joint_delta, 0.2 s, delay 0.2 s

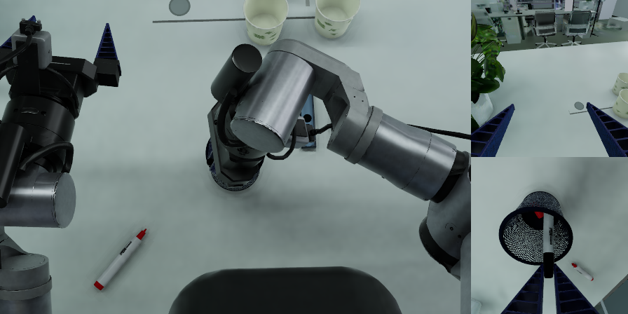R joints -63 -26 52 -86 -66 82 55, 360 30 114, -3 23 -97, -99 -13 0, 16. L joints -9 8 6 -115 18 43 99, 535 226 234, 95 -13 -27, -14 -99 0, 103. Camera 114 6 1129, 24 -1 -97, -3 -100 0

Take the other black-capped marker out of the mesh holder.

R489500494488493514513484
